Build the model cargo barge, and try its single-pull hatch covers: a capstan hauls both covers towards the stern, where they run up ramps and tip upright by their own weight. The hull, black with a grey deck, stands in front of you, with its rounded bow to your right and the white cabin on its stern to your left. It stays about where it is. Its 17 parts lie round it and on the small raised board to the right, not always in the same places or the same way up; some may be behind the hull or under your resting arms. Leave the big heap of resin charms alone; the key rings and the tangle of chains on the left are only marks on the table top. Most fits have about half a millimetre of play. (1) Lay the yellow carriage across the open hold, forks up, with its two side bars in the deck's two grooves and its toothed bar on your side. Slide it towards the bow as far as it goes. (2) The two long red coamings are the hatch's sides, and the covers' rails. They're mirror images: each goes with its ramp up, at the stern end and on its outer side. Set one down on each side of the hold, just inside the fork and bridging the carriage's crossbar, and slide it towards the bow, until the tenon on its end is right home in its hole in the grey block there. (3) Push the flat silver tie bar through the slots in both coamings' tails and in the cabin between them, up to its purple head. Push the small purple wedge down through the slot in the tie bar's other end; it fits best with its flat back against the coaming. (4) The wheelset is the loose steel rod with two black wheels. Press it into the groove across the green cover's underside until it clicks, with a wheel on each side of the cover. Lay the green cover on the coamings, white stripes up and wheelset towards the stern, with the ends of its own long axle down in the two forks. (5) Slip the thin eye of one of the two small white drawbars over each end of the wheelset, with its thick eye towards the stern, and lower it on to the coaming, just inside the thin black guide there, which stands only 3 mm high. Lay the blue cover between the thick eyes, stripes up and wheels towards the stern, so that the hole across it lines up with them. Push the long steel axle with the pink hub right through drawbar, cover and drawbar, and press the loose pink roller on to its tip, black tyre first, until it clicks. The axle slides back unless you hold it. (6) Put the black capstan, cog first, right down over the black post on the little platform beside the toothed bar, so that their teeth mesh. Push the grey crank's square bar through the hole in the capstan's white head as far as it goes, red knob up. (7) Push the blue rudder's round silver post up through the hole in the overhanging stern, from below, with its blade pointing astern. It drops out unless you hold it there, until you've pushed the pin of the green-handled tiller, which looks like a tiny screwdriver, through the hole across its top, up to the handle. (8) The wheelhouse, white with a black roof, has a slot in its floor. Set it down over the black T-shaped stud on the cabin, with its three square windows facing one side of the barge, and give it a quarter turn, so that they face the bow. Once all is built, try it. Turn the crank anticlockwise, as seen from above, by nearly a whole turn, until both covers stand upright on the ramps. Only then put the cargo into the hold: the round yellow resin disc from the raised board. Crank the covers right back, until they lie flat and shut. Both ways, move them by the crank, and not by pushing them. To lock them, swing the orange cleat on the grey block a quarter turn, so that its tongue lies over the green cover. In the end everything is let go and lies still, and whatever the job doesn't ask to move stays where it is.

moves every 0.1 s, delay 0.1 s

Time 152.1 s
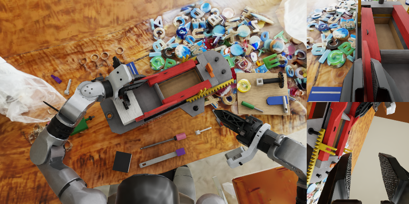C576 R540659282427543554458410514031e577644216 L499686313583541537541500409007e436675260

L507501502
L507502502499500500495
L508502503
L505502502
